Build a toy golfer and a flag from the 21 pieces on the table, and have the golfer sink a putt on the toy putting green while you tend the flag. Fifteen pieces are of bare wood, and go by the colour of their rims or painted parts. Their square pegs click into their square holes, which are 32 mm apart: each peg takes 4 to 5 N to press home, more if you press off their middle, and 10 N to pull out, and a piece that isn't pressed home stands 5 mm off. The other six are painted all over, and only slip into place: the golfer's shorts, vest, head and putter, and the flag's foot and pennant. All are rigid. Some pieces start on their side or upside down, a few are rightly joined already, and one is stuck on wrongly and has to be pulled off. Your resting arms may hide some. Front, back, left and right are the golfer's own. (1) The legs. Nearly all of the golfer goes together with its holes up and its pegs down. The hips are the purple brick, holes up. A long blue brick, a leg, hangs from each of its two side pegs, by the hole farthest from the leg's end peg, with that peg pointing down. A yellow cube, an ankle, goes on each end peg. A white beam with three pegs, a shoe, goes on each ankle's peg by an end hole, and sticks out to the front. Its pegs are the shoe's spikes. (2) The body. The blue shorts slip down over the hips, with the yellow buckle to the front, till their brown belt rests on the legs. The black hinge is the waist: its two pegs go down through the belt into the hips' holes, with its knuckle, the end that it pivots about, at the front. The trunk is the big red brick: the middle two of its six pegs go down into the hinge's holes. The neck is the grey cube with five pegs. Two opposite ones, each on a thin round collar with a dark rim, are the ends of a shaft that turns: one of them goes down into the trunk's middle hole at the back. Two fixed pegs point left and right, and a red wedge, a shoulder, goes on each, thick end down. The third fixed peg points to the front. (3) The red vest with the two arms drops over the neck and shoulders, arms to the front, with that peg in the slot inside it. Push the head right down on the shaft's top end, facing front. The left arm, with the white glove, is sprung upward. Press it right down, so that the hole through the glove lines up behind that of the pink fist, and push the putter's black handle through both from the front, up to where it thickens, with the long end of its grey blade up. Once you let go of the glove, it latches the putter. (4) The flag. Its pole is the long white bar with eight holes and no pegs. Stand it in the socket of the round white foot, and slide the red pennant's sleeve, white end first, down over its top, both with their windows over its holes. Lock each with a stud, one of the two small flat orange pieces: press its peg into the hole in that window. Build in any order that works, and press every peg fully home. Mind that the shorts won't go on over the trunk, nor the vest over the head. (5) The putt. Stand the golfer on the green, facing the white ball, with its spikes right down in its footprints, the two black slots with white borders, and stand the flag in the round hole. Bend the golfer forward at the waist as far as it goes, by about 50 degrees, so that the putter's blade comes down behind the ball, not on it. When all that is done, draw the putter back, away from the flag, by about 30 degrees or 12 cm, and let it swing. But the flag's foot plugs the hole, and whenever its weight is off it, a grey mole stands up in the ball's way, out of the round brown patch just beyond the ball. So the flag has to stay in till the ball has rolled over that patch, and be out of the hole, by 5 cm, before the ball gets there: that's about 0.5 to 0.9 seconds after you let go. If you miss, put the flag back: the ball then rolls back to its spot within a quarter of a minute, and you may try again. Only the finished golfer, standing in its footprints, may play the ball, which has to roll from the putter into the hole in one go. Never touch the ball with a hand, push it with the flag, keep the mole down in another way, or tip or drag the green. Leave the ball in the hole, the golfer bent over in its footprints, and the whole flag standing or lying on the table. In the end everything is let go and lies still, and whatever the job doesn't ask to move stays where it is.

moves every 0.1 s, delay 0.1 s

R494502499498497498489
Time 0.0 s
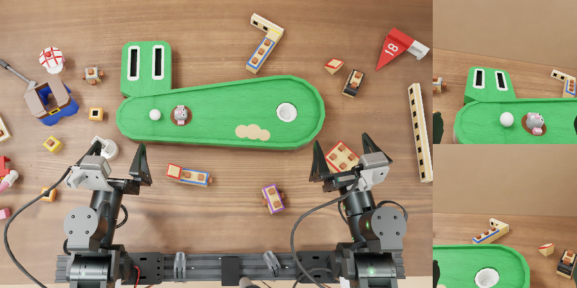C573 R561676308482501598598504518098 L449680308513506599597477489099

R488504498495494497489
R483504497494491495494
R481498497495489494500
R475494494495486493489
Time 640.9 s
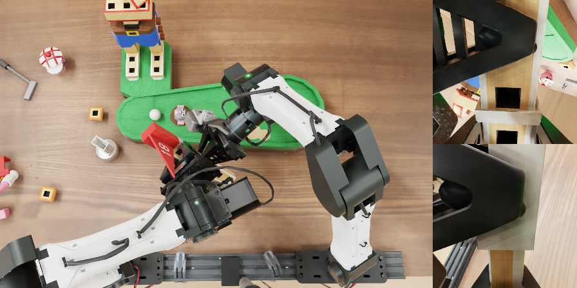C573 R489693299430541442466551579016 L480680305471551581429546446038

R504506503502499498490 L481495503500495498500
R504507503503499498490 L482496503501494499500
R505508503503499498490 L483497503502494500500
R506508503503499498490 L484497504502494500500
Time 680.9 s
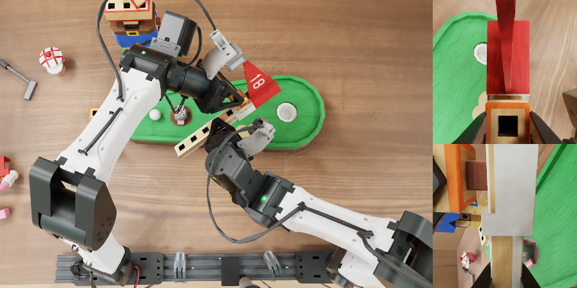C573 R499688321473543586545585472016 L511676331577564501539455420031

R494498497500496501490
R494498497499496501490
R493498497499496501490
R493498497500496501490
R495497498500497501490
R497497500500498500490
R497497500
R497496499
R497496499
R497496500
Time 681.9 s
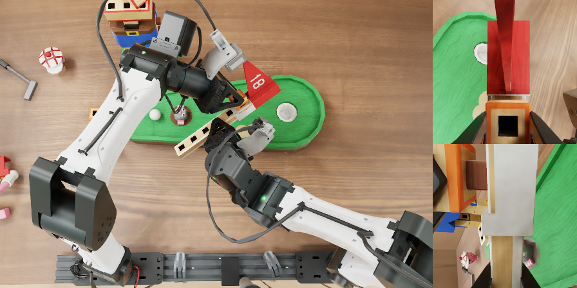C573 R499688321473543586545584472016 L511677331576564501539455420031

R497496500
R497496500
R497496500
R497496500
R496498499
R495499498500497501490
R496502497499497501490
R496505496499496501490
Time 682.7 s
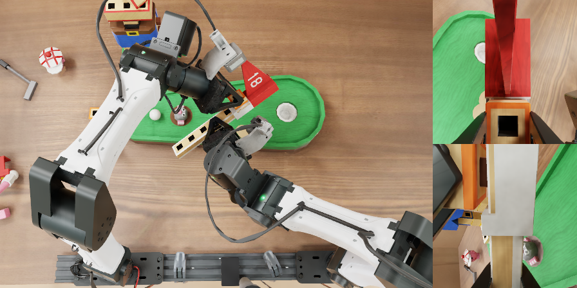C573 R498687321472543586545585473016 L511677331576565501540455420031

R495505495499496501490
R494505495498495501490
R494505495498495501490
R494505495498496501490
R497504497499497500490
R500503498500499500490
R501503499
R501503499
R500503498
R500503498
R500503498
R500503498
R500503498
R500503498
R500503498
R500501499 L501501499
R499498499501499500490 L501503499500501501490
R498495499 L501505498
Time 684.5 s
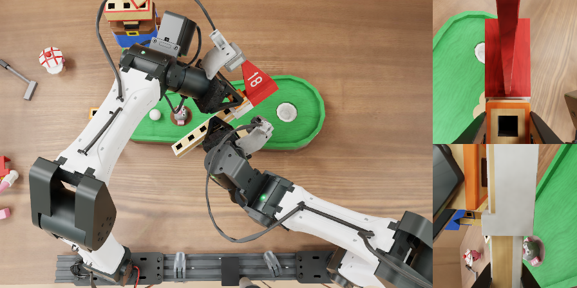C573 R498686321471542586545585473016 L511677331576565502540455420031

R497493500502499500490 L501507497499501501490
R496490500 L501508497498501502490
R495487500503498501490 L502510496498501502490
R494484501503498502490 L502512495497501502490
R494484501503498502490 L502512495497501503490
R493481501504498502490 L502514495497501503490
R492478502504498502490 L502515494496501503490
R491476502505498503490 L502517493496501504490
R490473502505497503490 L502519493495501504490
R489470502506497503490 L502521492495502504490
R488467503506497504490 L503522491495502505490
R487465503507497504490 L503524491494502505490
R487464503507497504490 L503524490494502505490
R487464503507497504490 L503524490494502505490
R487464503507497504490 L503524491494502505490
R487465503507497504490 L503524491494502505490
R487464503507497504490 L503524491494502505490
R487465503507497504490 L503524491494502505490
R487464503507497505490 L503524491494502505490
R487465503507497504490 L503524491494502505490
R487465503507497504490 L503524491494502505490
R492473503505499503490 L502518492496501504490
R496479503504500503490 L502513494496501503490
R498484503503501502490 L501510494497501502490
R500488503502502501490 L501507495498501501490
R502491503501503501490 L501505496
R503493503501504501490 L500503496498501500490
R505495503500504501490 L500501497499500500490
R506498503500505500490 L500499497
R507500504499505500490 L500497498500500499490
R509503504499506500490 L500495498
R509503503499506500490 L500495498
R508503503499505500490 L500495498
R508503503499505500490 L500496498
R508503503499505500490 L500496498
R508503503499505500490 L500495498
R508503502499505500490 L500496498
R507502502499505499490 L500496498
R507503502499504499490 L500496498
